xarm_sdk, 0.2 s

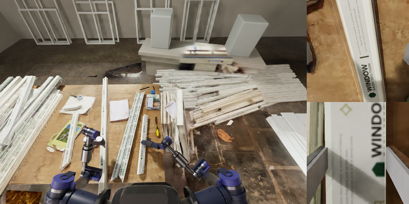R 475 52 53, 42 53 -74, -5 -80 -60, 52. L 419 460 124, 0 -1 -100, -1 -100 1, 90. Camera -45 -30 1301, 65 -1 -76, -2 -100 0
right.set_servo_cartesian([475.2, 51.7, 52.5, -141.2, -18.0, -17.4])
right.set_gripper_position(489)
left.set_servo_cartesian([418.7, 459.9, 124.3, 179.2, 0.2, -0.8])
left.set_gripper_position(846)

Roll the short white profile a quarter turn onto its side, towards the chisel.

right.set_servo_cartesian([473.9, 41.3, 49.4, -132.2, -15.5, -20.0])
right.set_gripper_position(385)
